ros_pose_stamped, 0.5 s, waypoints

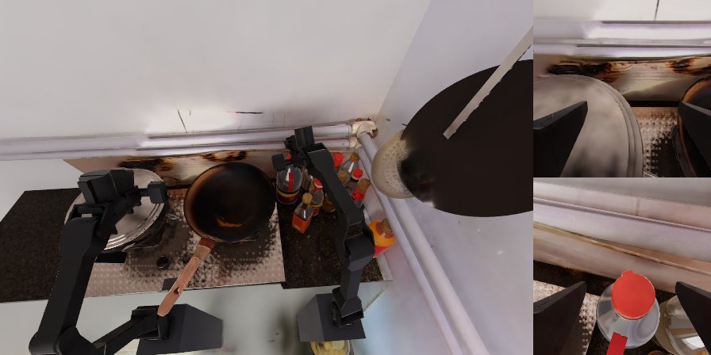R 516 -186 272, 71 18 -68, 24 -97 0, 85. L 357 307 358, 87 0 -49, 0 -100 0, 86. Camera -60 -62 885, 62 -3 -79, -6 -100 -2
right_pose: {position: {x: 0.5156, y: -0.1860, z: 0.2722}, orientation: {x: -0.909, y: -0.111, z: -0.398, w: 0.050}}
right_gripper: {position: 0.0851}
left_pose: {position: {x: 0.3566, y: 0.3068, z: 0.3576}, orientation: {x: -0.863, y: 0.001, z: -0.506, w: 0.001}}
left_gripper: {position: 0.0860}

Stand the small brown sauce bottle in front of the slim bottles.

right_pose: {position: {x: 0.5008, y: -0.1895, z: 0.2794}, orientation: {x: -0.906, y: -0.110, z: -0.405, w: 0.050}}
right_gripper: {position: 0.0843}
left_pose: {position: {x: 0.3566, y: 0.3068, z: 0.3574}, orientation: {x: -0.863, y: 0.001, z: -0.506, w: 0.001}}
